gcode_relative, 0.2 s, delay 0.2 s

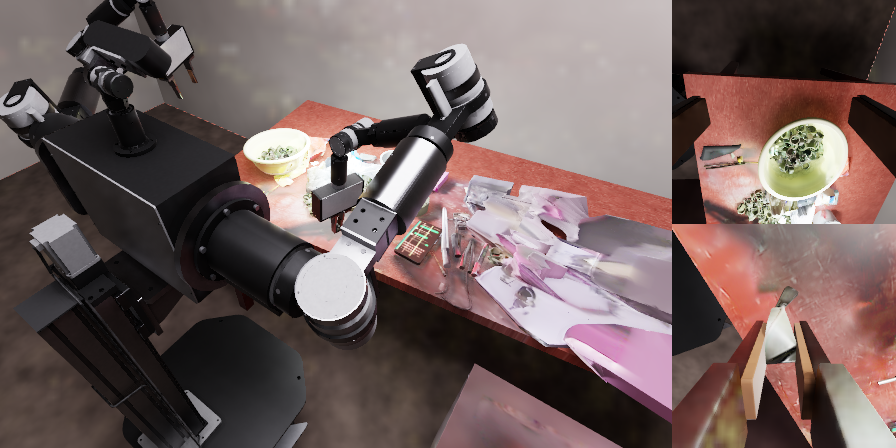R 386 -163 64, 2 4 -100, 94 -35 0, 13. L 426 455 314, 21 3 -98, 96 19 21, 74. Camera -273 -624 872, 58 41 -70, 58 -82 0

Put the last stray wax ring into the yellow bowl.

T1 G91 G1 X8.8 Y13.4 Z21.1 A4.0 B-1.8 C-0.9 S0.0
T2 G91 G1 X0.0 Y0.0 Z0.0 A0.0 B0.0 C0.0 S73.5
